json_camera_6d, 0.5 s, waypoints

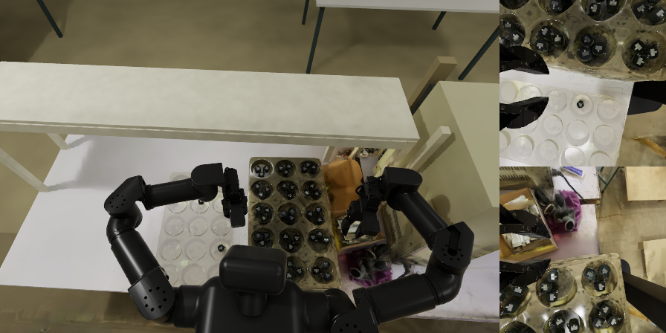R 392 257 1097, -6 74 67, -98 -16 9, 35. L -57 190 1146, 0 56 83, -99 13 -9, 40. Camera 1371, 1 -54 -84
{"right": {"position": [0.392, 0.257, 1.097], "rotation": [-0.172, 0.658, -0.733, -0.983, -0.157, 0.090], "gripper": 0.035}, "left": {"position": [-0.057, 0.190, 1.146], "rotation": [0.162, 0.820, -0.549, -0.987, 0.133, -0.093], "gripper": 0.040}}

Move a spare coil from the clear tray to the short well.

{"right": {"position": [0.391, 0.257, 1.098], "rotation": [-0.171, 0.657, -0.734, -0.984, -0.159, 0.086], "gripper": 0.035}, "left": {"position": [-0.100, 0.192, 1.137], "rotation": [0.166, 0.822, -0.544, -0.986, 0.133, -0.100], "gripper": 0.040}}
